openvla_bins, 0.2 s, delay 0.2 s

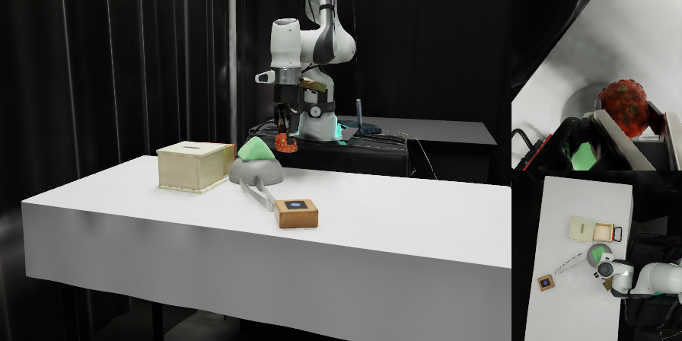R 92 -92 1473, 0 97 26, 35 24 -90, 56. Camera 390, 0 -97 -24

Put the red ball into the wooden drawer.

97 116 130 128 124 128 47
